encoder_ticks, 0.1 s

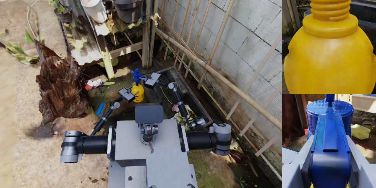R joints 130 -87 -109 -76 61 52 -43, 641 1 393, 54 80 -27, 82 -57 -1, 21. L joints -96 -91 122 -86 -41 21 39, 640 69 195, 68 -69 -25, -71 -71 0, 82. Camera -198 40 1450, 53 -2 -85, -4 -100 0
3532,1056,807,1186,2747,2643,1561,21,952,1016,3434,1064,1585,2284,2494,82

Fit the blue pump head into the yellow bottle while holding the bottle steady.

3523,1056,803,1196,2755,2631,1545,0,953,1016,3435,1065,1583,2283,2495,82
